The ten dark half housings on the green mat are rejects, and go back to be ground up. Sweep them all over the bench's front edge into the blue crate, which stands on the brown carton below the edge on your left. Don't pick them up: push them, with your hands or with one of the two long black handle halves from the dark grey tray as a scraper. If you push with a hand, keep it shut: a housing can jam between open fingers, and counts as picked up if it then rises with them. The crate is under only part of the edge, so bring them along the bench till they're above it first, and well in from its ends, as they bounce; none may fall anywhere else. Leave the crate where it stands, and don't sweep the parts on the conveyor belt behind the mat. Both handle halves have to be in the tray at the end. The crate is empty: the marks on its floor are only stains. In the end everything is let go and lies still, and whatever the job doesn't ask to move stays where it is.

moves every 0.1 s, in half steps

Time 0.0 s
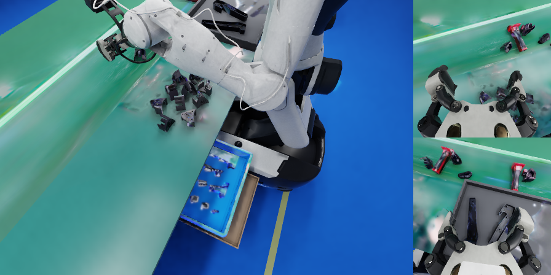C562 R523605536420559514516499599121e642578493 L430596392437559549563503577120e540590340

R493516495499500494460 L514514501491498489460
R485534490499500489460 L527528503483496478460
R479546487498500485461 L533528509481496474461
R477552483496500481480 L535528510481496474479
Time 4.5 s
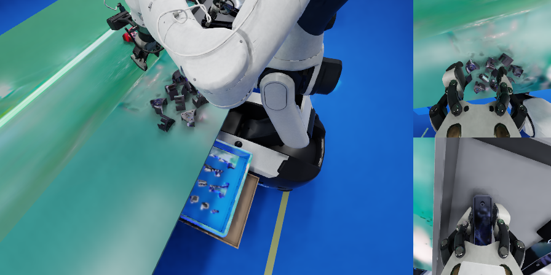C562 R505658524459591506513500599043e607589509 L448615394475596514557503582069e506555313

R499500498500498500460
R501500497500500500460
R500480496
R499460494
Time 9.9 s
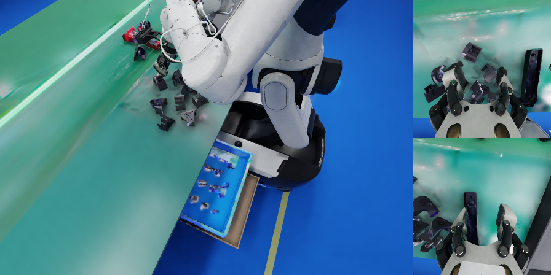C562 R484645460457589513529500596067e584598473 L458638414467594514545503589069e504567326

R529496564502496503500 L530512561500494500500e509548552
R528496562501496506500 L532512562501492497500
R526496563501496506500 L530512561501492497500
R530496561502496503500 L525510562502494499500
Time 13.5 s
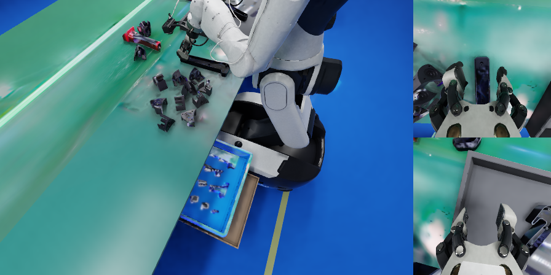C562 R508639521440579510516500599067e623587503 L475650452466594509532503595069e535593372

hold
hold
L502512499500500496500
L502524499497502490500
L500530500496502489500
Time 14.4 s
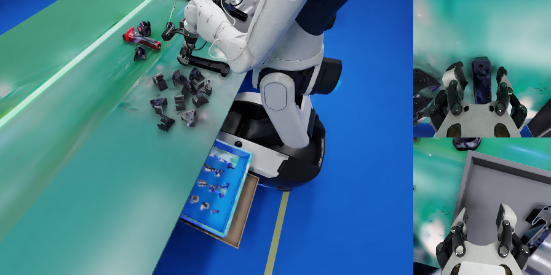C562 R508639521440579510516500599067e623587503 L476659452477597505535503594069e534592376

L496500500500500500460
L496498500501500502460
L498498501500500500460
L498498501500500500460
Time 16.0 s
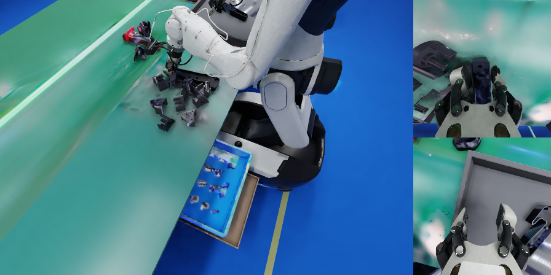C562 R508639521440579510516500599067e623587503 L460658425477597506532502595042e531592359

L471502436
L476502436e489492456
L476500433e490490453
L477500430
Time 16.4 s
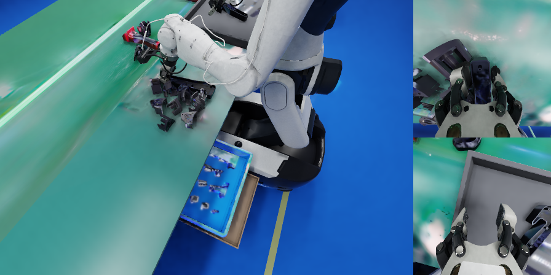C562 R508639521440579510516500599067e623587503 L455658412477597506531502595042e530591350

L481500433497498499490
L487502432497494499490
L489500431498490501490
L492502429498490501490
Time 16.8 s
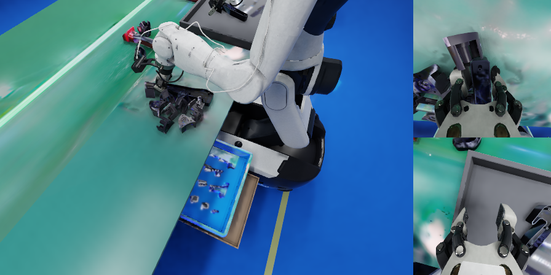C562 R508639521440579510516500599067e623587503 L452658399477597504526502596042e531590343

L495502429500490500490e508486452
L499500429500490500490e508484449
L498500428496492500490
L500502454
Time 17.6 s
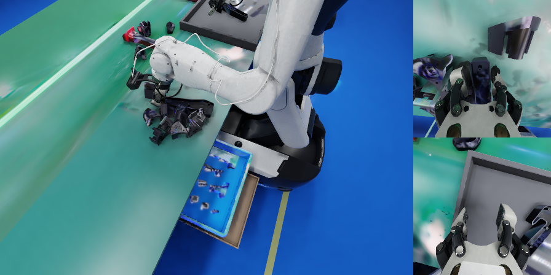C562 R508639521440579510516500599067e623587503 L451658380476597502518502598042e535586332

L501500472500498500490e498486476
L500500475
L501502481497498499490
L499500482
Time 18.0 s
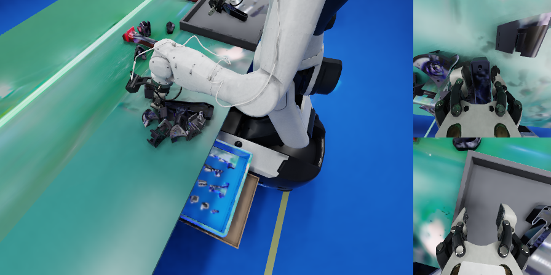C562 R508639521440579510516500599067e623587503 L451658377476597502517502599042e535584329

L501500481500496500490
L501500481
L500500484e496490484
L499500489e492490486
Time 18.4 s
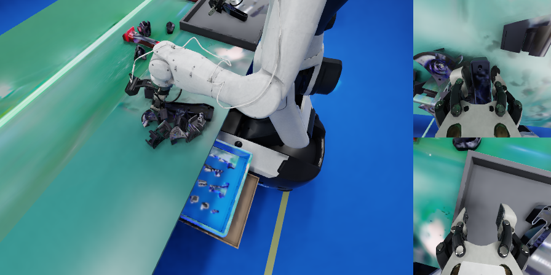C562 R508639521440579510516500599067e623587503 L451657374476597502515502599042e535584327

L501502493
hold
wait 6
L502482512497500499490
L506466527
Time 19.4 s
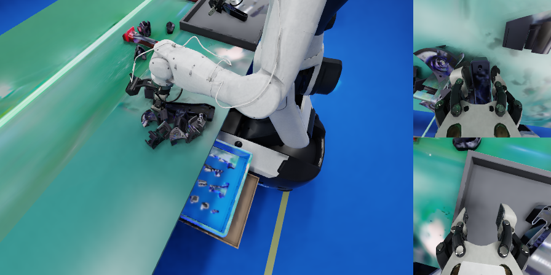C562 R508639521440579510516500599067e623587503 L452656375477597500514504599042e534583326

L497434536
L494412531
L469432538501492502490e445486501
L448464550501484502490e429492524
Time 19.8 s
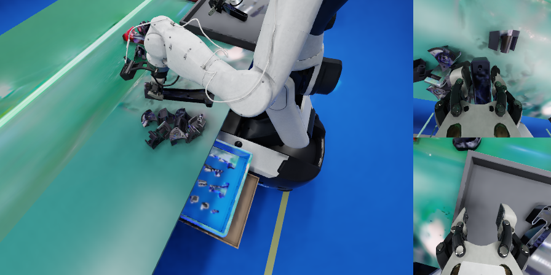C562 R508639521440579510516500599067e623587503 L449644381478597499510503599042e527581327

L449480549501486502490
L450488551501486502490
L449494556500484500490
L449496556503486501490
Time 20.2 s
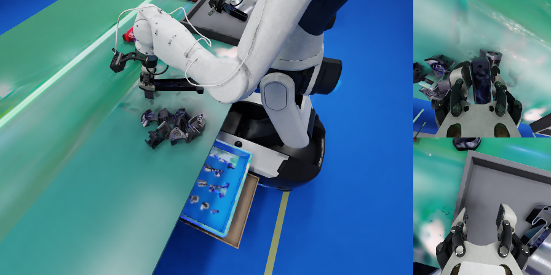C562 R508639521440579510516500599067e623587503 L439642390478597496498504600042e516582337

L448494554503486501490e448494554
L448496554500484500490e446490560
L447494553501486502490
L449496556503486501490
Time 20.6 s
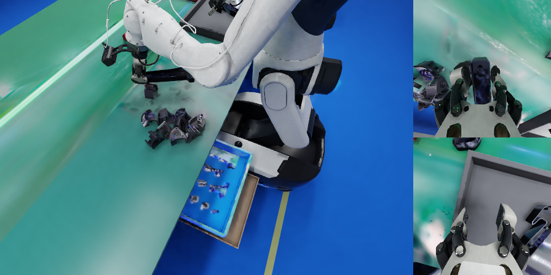C562 R508639521440579510516500599067e623587503 L428642400478597493487504599042e507581349

L446496555500484500490
L450494553500484500490
L456512545503486501490
L462532539503486501490
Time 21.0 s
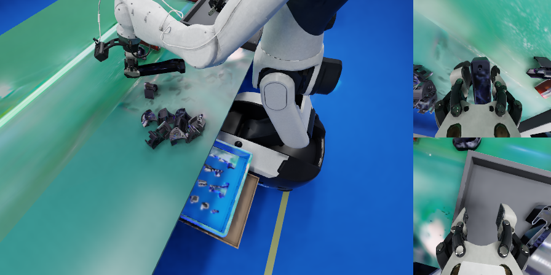C562 R508639521440579509516500599067e623587503 L418645408478597491475504597042e501578363

L481552524502488499490
L494558510502492499490
L500556488501492497490e512504537
L498546476501490497490e511504528
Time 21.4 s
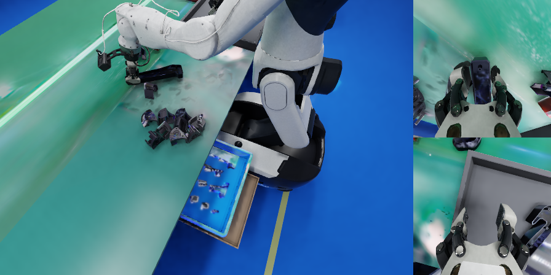C562 R508639521440579509516500599067e623587503 L416656407478597489469504595042e501578372

L495526459503486498490
L494508439502484499490
L486498434500484500490
L487498436502482499490
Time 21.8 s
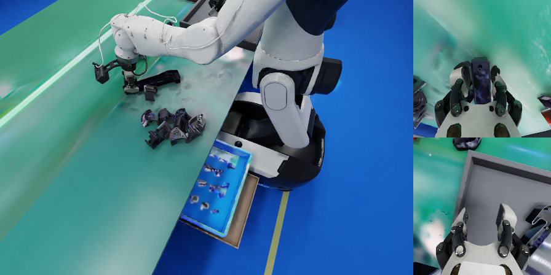C562 R508639521440579509516500599067e623587503 L414658395481597487459504591042e502579369

L488498433502482499490
L488500433500484500490e505506488
L493498435501484502490e509508491
L501500440504482500490
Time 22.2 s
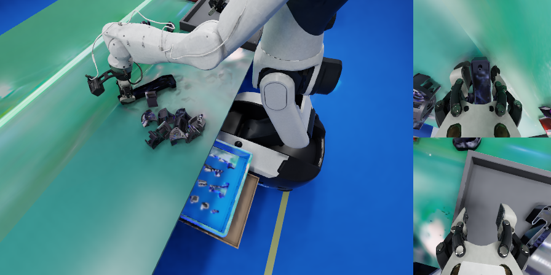C562 R508639521440579509516500599067e623587503 L412658380482597485448504586042e502579365

L499502436502482499490
L499498432500480500490
L503498432500478500490
L505500435502480499490e511508491
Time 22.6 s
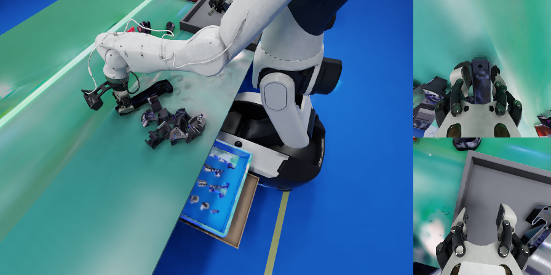C562 R508639521440579509516500599067e623587503 L412658365485597482437505577042e503580361

L511500437503480501490e516510496
L518500442504476500490
L520502441502478499490
L519498436501478502490
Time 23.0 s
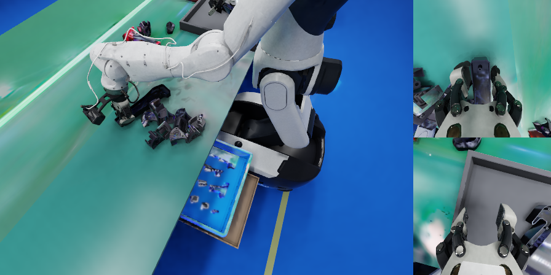C562 R508639521440579509516500599067e623587503 L415658352487597481425504566042e507582358

L528498436501478502490e527516494
L530500440500480500490e525516504
L538504453504484500490
L545502454503490501490
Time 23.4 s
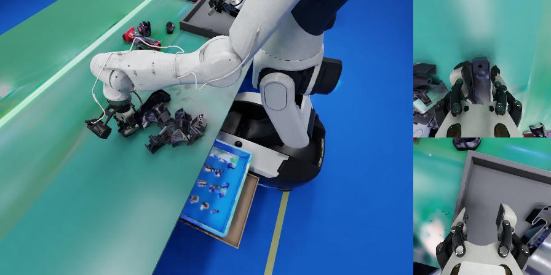C562 R508639521440579509516500599067e623587503 L422658340490597480418503557042e512585356

L548502450500492500490
L551500451500492500490e543520503
L556500453500492500490e547522515
L557504466503492501490
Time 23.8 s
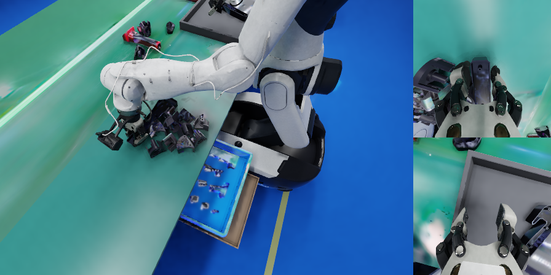C562 R508639521440579509516500599067e623587503 L433658330491597478415503552042e522589355

L555502463500492500490
L555500463500492500490
L558502461502492499490e539512520
L560502460502492499490e537512530
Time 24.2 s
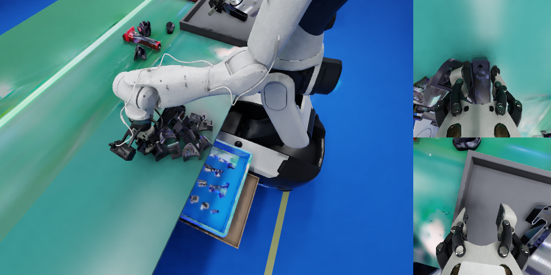C562 R508639521440579509516500599067e623587503 L444657321492597478412504548042e531592355

L557504466503492501490
L556502464500494500490
L556502469
L552502473e532506516
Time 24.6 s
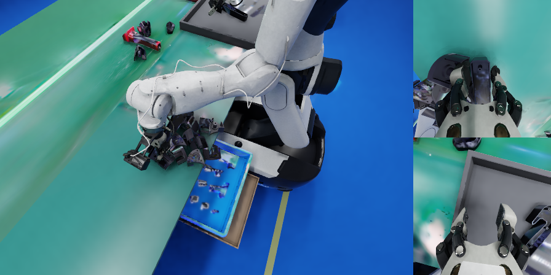C562 R508639521440579509516500599067e623587503 L453658315492597478411503545042e538593356

L550502474e528504521
L549502477
L551500476
L551502476
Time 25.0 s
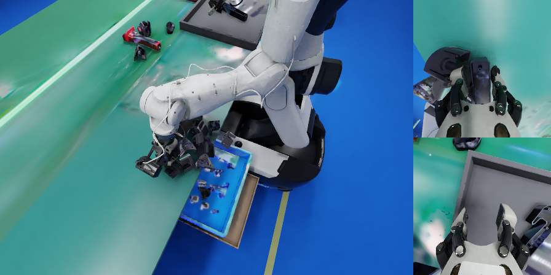C562 R508639521440579509516500599067e623587503 L463658309492597478411503545042e545594358

L551502476
L551502476
L550502474
L550500474
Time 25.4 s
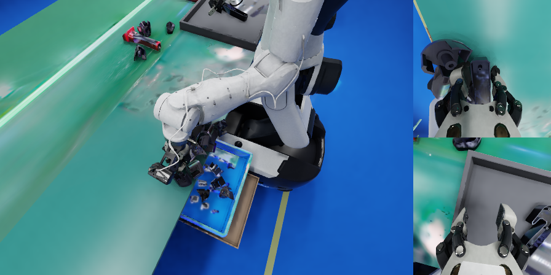C562 R508639521440579509516500599067e623587503 L473658305492597478411503545042e552594358

L550500474
L551500476
L551502476
L552500473
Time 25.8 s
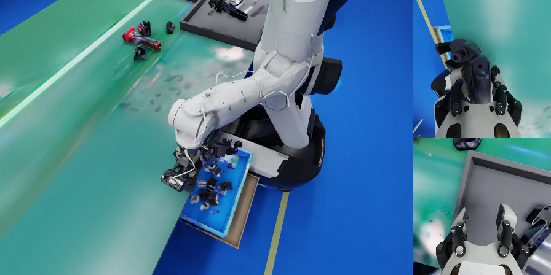C562 R508639521440579509516500599067e623587503 L482658300492597478411503545042e559593357

L543486478
L534474483e535490481
L497450511500506500490e524492473
L469428531499514498490
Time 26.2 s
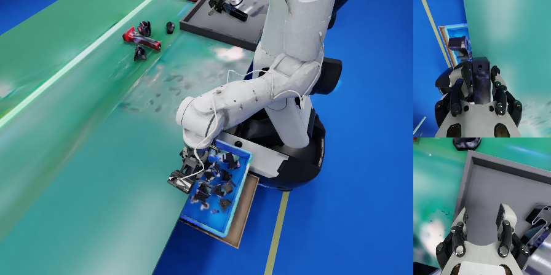C562 R508639521440579509516500599067e623587503 L486651300493597479412504547042e565590351

L440422552499522503490
L435428559499526503490
L468460534497520499490
L506492499492512493490
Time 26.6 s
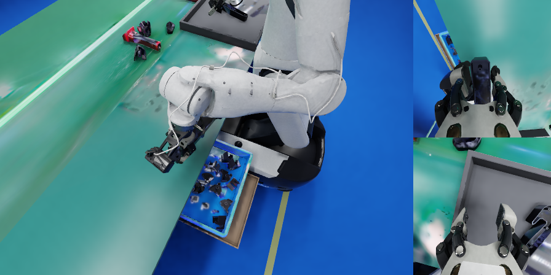C562 R508639521440579509516500599067e623587503 L476639308489597479418503558042e567583330

L505504502
hold
hold
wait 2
L490500519500508500490
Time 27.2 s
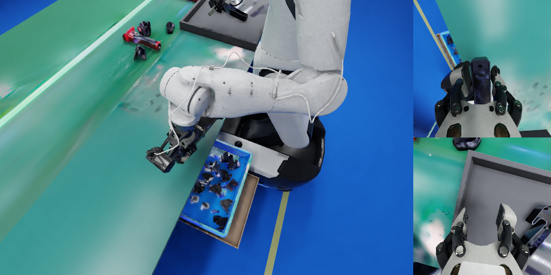C562 R508639521440579509516500599067e623587503 L477640309489597479419504559042e567582330

L479502539501514502490
L468502557503520501490
L463502562500524500490
L465502561500524500490
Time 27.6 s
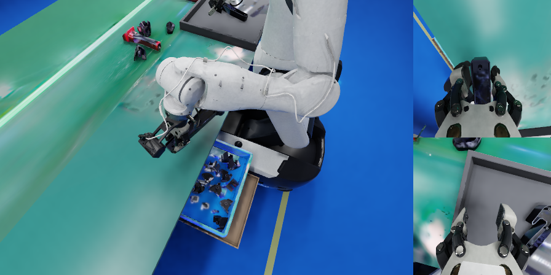C562 R508639521440579509516500599067e623587503 L471640320487597481428504569042e563583330

L466504562501524502490
L463504564501524502490
L465502561501524502490
L465502561500524500490
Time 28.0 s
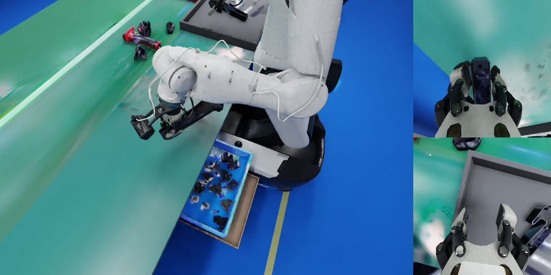C562 R508639521440579509516500599067e623587503 L464641333483597484441503580042e558585330

L464504563500524500490
L466502562501522502490
L469502563501524502490
L468504566500526500490e461500492
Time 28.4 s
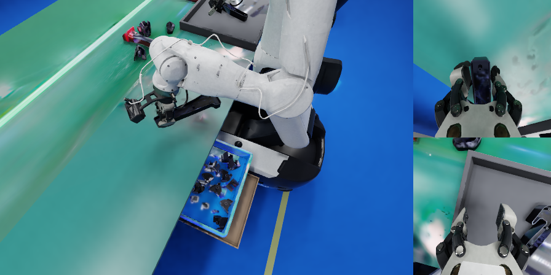C562 R508639521440579509516500599067e623587503 L459642345481597487453503588042e552586331

L471504562500522500490e460498490
L481504564500518500490
L491504569501518502490
L495504569501516502490
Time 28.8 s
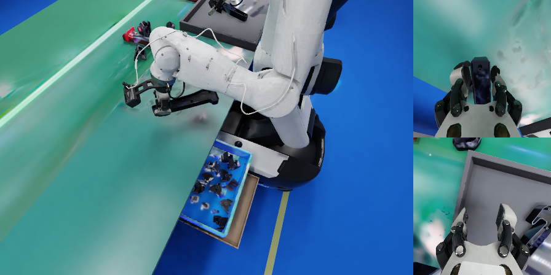C562 R508639521440579509516500599067e623587503 L455643360479597490467503594042e545587332

L501506571500514500490
L503506576502514499490
L506506572502514499490
L505506571500514500490
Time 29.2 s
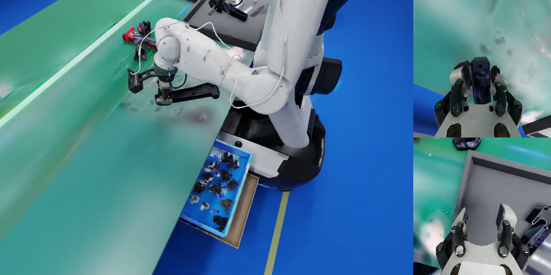C562 R508639521440579509516500599067e623587503 L456644374478597492477503597042e542588336

L505508575502514499490
L507506574503512501490
L508506571501512502490
L507506574502514499490
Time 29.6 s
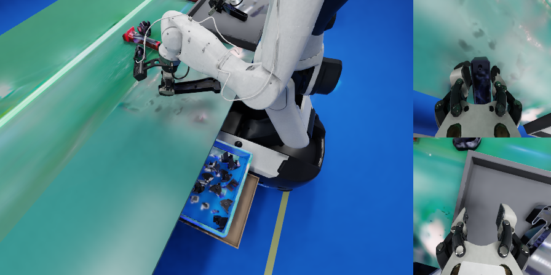C562 R508639521440579509516500599067e623587503 L458646388478597494486503599042e539590341

L506506572502514499490
L505504571500514500490e495512549
L507506574500514500490e499512556
L510506575502512499490
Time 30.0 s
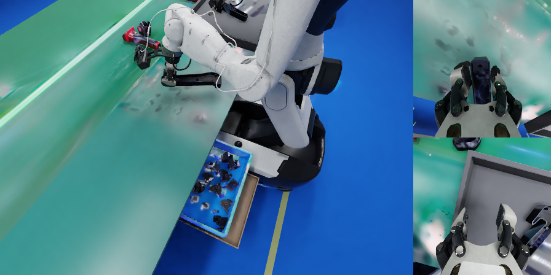C562 R508639521440579509516500599067e623587503 L459647402477597496495503600042e537592350

L509506573502514499490
L507506574503514501490
L505504571503514501490
L506504572500514500490e498504554
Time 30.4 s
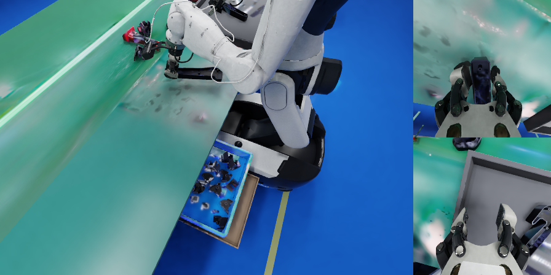C562 R508639521440579509516500599067e623587503 L461649416477597498504503600042e535593357

L505504575500514500490e499502560
L510504575502514499490
L505504571500514500490
L505504575501514502490
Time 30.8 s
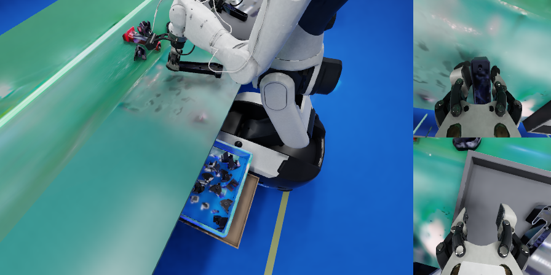C562 R508639521440579509516500599067e623587503 L463650430477597500514503599042e533593368

L506504572503514501490
R491500489500500496500 L507504570502514499490
R484500479499502494500 L506504572500514500490e491490553
R477498476500502496500 L506504572500514500490e493488552
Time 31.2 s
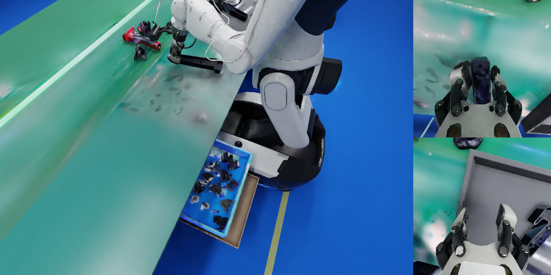C562 R507639519442581510517500599067e620588503 L464651444477597503523503597042e531591377

R473500472499502494500 L510508572502514499490
R469502465497504490500 L509512573500514500490
R470498466498502492500 L508512564500512500490
R465498462498502492500 L507514544500508500490
